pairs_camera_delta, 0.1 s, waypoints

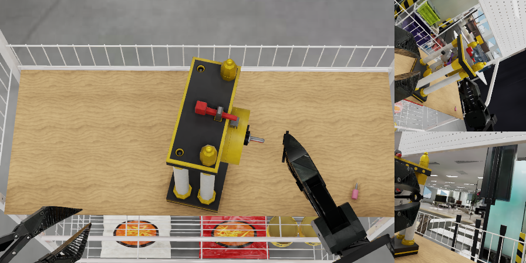R 136 19 924, -46 -85 25, 13 22 97, 15. L -162 122 850, 76 -51 40, 50 86 14, 21. Camera 1025, 0 -35 -94

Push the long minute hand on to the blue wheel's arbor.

R: position x=-8 y=+8 z=-7 rotation rx=+0.4 ry=-4.6 rz=+2.5 grip=-6 | L: position x=+0 y=-1 z=+0 rotation rx=+0.2 ry=+0.4 rz=+0.3 grip=+1
